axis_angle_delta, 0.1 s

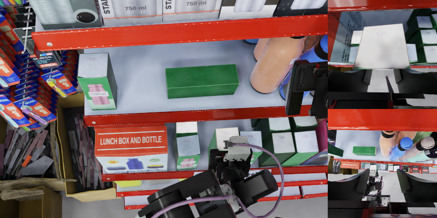R 274 -273 296, 83 1 -56, 0 -100 -1, 87. L 260 -170 -104, 90 -5 -43, -7 -100 -1, 60. Camera 18 32 884, 38 -4 -93, -11 -99 0

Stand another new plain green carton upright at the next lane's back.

right position: 0.0 0.0 0.0
left position: 0.6 -0.3 -2.1; rotation: -0.41 -0.91 -0.09 3.1; gripper: 2.2
